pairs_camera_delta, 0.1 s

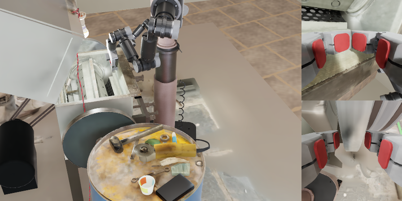R -309 -273 2805, -66 68 31, -25 -59 76, 63. L -257 -242 2522, -9 28 96, -25 -94 25, 0. Base. Head 24 60. Camera 1378, 0 -79 -61

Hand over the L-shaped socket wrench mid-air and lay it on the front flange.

R: position x=+0 y=+0 z=+0 grip=-2 | L: position x=+0 y=+0 z=+0 | base forward=+0 left=+0 turn_left=+0.0
